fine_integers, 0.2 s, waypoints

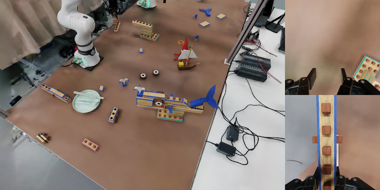R -103 -6 104, -1 0 -100, 91 41 -1, 32. L 294 218 247, -1 1 -100, 45 -89 -1, 52. Camera 838 -1160 901, -28 50 -82, 88 48 -1
-10337,-641,10399,-17084,-26282,132,3218,29440,21848,24718,-30441,-7310,111,5213

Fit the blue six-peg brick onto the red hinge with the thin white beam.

-9703,286,9392,-17050,-26268,73,34,29437,21840,24717,-30443,-7313,112,5263
